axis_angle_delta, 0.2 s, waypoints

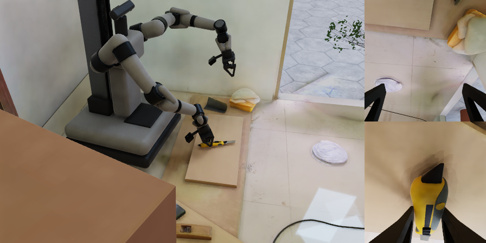R 420 72 52, 29 19 -94, -54 84 0, 32. L 448 368 348, 30 9 -95, -28 96 1, 89. Camera 843 -1511 1309, -28 77 -56, 94 34 0

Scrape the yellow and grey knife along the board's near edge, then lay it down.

right position: 0.0 0.4 -0.2; rotation: 0.12 0.27 0.96 0.8; gripper: 0.0
left position: 0.0 0.0 0.0
